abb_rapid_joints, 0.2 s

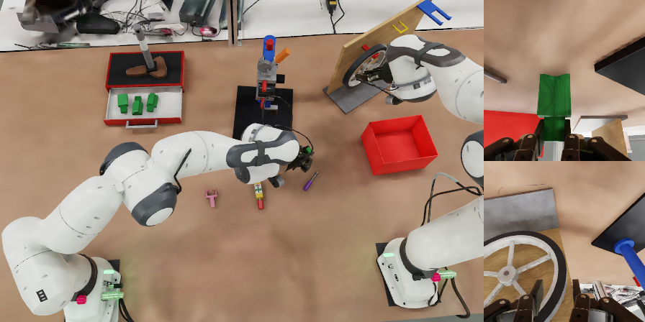R joints 11 3 -6 -134 72 157 99, 607 -440 220, 49 42 -76, -47 86 18, 39. L joints -60 60 -1 -67 147 177 34, 395 -242 69, 44 -70 -56, 85 52 1, 25. Camera -164 24 1267, 41 -2 -91, -6 -100 -1
T_ROB_R: MoveAbsJ [11.0,3.0,-5.8,-134.0,71.8,156.9,98.8], vmax, fine, tool0;
T_ROB_R: g_MoveTo 38.5;
T_ROB_L: MoveAbsJ [-60.4,59.5,-0.8,-67.3,146.9,176.8,34.4], vmax, fine, tool0;
T_ROB_L: g_MoveTo 24.6;

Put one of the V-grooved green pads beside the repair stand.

T_ROB_R: g_MoveTo 37.8;
T_ROB_L: MoveAbsJ [-59.3,59.6,-2.4,-67.7,149.2,176.5,33.6], vmax, fine, tool0;
T_ROB_L: g_MoveTo 40.0;
